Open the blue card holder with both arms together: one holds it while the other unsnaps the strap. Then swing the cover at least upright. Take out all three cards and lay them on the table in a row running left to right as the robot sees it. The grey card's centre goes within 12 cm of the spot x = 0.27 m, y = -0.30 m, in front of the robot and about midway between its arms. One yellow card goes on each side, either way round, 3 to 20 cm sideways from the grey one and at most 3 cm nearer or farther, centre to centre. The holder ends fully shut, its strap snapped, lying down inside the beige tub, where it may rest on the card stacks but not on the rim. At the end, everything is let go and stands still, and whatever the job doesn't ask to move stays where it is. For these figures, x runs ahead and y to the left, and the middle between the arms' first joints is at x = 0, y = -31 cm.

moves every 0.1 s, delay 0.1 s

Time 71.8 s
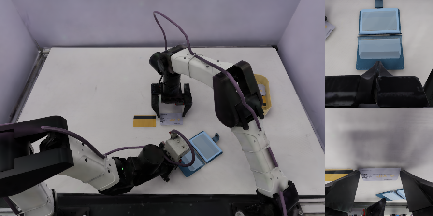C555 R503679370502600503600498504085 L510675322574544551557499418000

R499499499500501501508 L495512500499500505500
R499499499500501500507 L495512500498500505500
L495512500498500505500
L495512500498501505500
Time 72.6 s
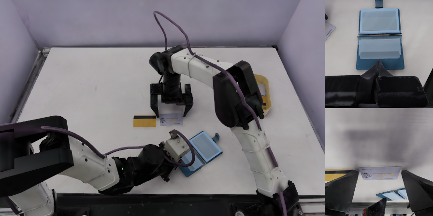C555 R504678370503600502600497503092 L510675322574544551557499418000

R503467496498500499500 L495512500498501505500
R496467505502498503500 L495512499499500505500
R492473509505495505500 L495512499498500505500
R513480495507486507489 L495512500498500505500
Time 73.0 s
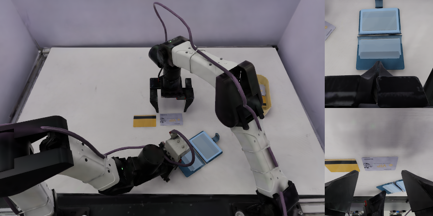C555 R502670371501600504600499503092 L510675322574544551557499418000

R533482481509477509489 L495512500498501505500
R556487461509470509463 L495512500498500505500
R564485461513466512470 L495512499499500505500
R555496470515466513460 L495512499499500505500
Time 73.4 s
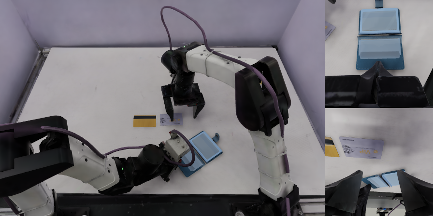C555 R519668358497600503597502522053 L510675322574544551557499418000

R545510475514465511469 L495512500498500505500
R524520487511469509476 L495512499498501505500
R510525494509473507491 L495512499498501505500
R500520500506482506500 L495512499498501505500
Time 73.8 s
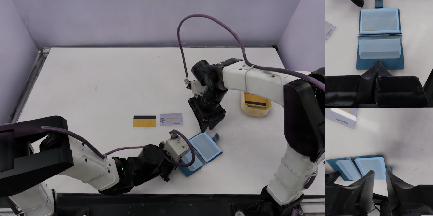C555 R533671349489599508588506547023 L510675322574544551557499418000

R498514501504491504500 L495512500498500505500
R498508502503495503500 L495512500498500505500
R498506501503497503500 L495512500499500505500
R499508499502497502500 L495512500499500505500
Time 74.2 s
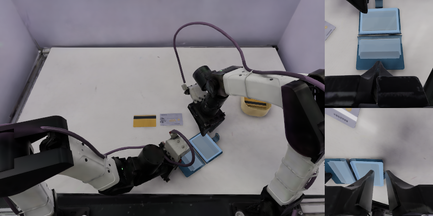C555 R533674350487599510585506552023 L510675322574544551557499418000

R499509498501497502500 L495512500498500505500
R499509499501498502500 L495512500498501505500
R499510499501498502500 L495512499498501505500
R500510496 L495512500499500505500
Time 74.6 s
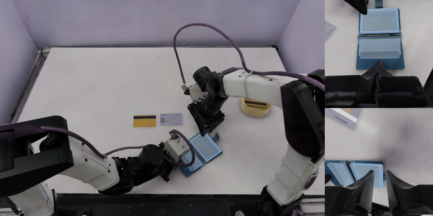C555 R532675350486598511585506552023 L510675322574544551557499418000

R501510495499498501500 L495512499499500505500
R501508495 L495512500498501505500
R500507496 L495512500498501505500
R500507496 L495512500499500505500
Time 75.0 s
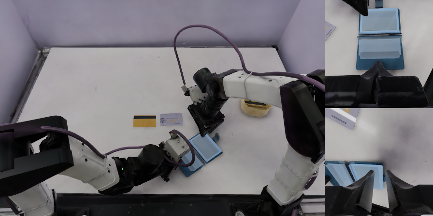C555 R533676349486598511585506552023 L510675322574544551557499418000

R500507496 L495512499499501505500
R500507496 L495512500498501505500
R500506496 L495512500498500505500
R500505497 L495512500499500505500
R500505497 L495512500499500505500
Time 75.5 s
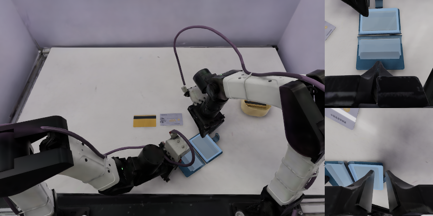C555 R533677349486598511585506553023 L510675322574544551557499418000

R500504497 L495512500498500505500
R500504497 L495512500498501505500
R500504497 L495512500498501505500
R500504497 L495512500499500505500
R500504497 L495512500498500505500
R500504497 L495512500498500505500
R500504497 L495512500499501505500
R501504497 L495512500499501505500
R500503496498500500493 L495512500499500505500
R499503495498502501493 L495512500498500505500
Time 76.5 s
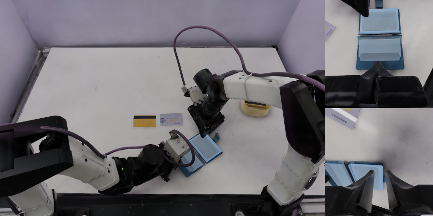C555 R532677349485598511584507554021 L510675322574544551557499418000

R498502494497501502490 L495512500498500505500
R498502493497500502493 L495512500498501505500
R496501492495499504495 L495512500499501505500
R495499490493499507500 L495512499499501505500
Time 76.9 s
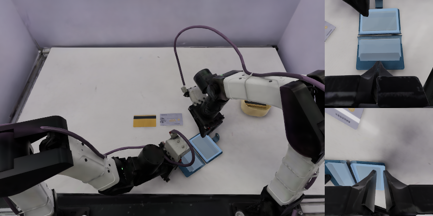C555 R532677349483598510584509554013 L510675322574544551557499418000

R494496489492499509500 L495512500499500505500
R493494488490499511500 L495512500499500505500
R491489485488498513500 L495512500499500505500
R489485482486497516500 L495512500498501505500
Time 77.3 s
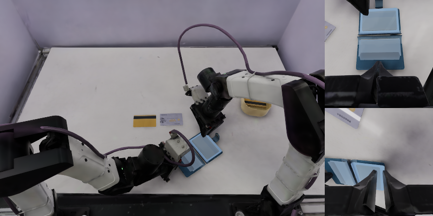C555 R532676349476597507583516553011 L510675322574544551557499418000

R491483489487499515500 L495512500498501505500
R493481495489501514500 L495512500499500505500
R493483497491501510500 L495512500499500505500
R493487497493500507500 L495512500499500505500
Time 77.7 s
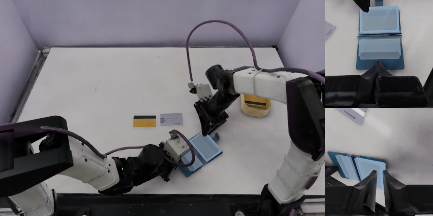C555 R532674348466594501581529551011 L510675322574544551557499418000

R492490497495499505500 L495512500499500505500
R493491497496499504500 L495512500498501505500
R493491497496500504500 L495512499498501505500
R493492497496500504500 L495512500499500505500
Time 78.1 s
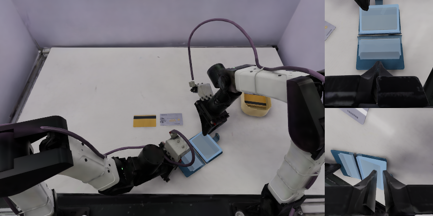C555 R532673348465594500581530551011 L510675322574544551557499418000

R493493497496500503500 L495512500499500505500
R494495498497500503500 L495512500499500505500
R496498499 L495512500499501505500
R499500500 L495512500498501505500
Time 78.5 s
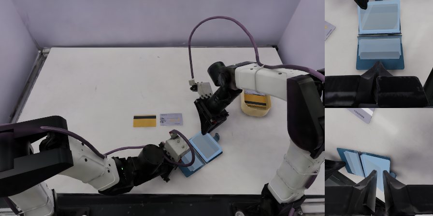C555 R530671347461592495579536549011 L510675322574544551557499418000

R501501502 L495512500499500505500
R502501503502500498500 L495512500499500505500
R502501504502500497500 L495512500499500505500
R502501503502500497500 L495512500499501505500
R502501504502500498500 L495512500498501505500
R503501503502501498500 L495512500499500505500
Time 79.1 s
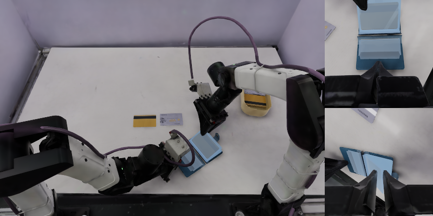C555 R530671347461592495579537550011 L510675322574544551557499418000

R503501503 L495512500499500505500
R503501502 L495512500499500505500
R503501501 L495512500499500505500
R502500501 L495512500498501505500
